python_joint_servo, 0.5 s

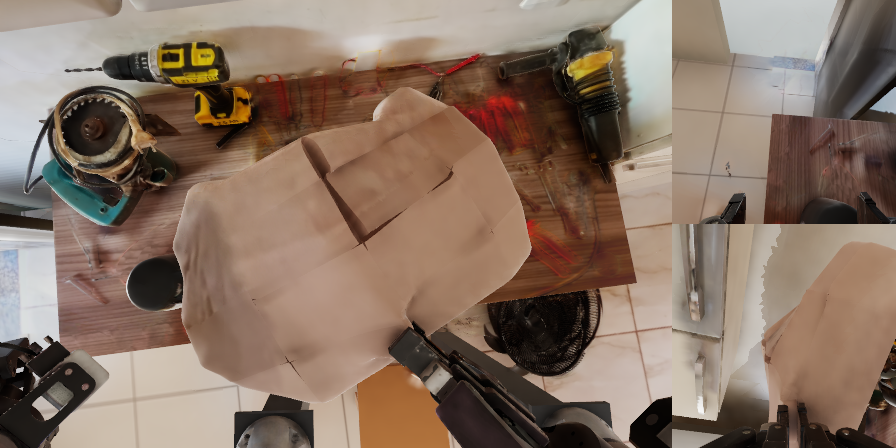R joints 118 -111 131 -191 -71 256, 324 116 485, 67 73 -16, 4 -25 -97, 9. L joints 84 -130 122 -82 -64 75, 240 530 311, 5 42 -90, 98 14 12, 87. Camera 389 170 745, 10 -1 -99, -3 -100 0
right.servo_j([2.053, -1.930, 2.292, -3.339, -1.236, 4.468])
right.gripper.move(0.009)
left.servo_j([1.470, -2.271, 2.131, -1.435, -1.119, 1.314])
left.gripper.move(0.087)

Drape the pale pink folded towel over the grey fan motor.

right.servo_j([2.143, -1.912, 2.279, -3.358, -1.401, 4.499])
right.gripper.move(0.000)
left.gripper.move(0.088)
